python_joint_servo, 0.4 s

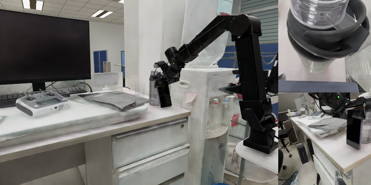R joints 56 110 32 77 -5 10, 246 89 126, 49 87 -2, 85 -49 -19, 47. L joints -4 102 71 -7 2 -6, 501 260 123, 74 -9 -67, -2 -99 11, 78. Camera -187 859 278, 82 -54 -21, -55 -84 0
right.servo_j([0.982, 1.917, 0.565, 1.342, -0.085, 0.167])
right.gripper.move(0.047)
left.servo_j([-0.071, 1.779, 1.245, -0.117, 0.042, -0.100])
left.gripper.move(0.078)

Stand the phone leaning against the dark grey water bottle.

right.gripper.move(0.048)
left.servo_j([-0.063, 1.818, 1.273, -0.105, 0.057, -0.083])
left.gripper.move(0.037)
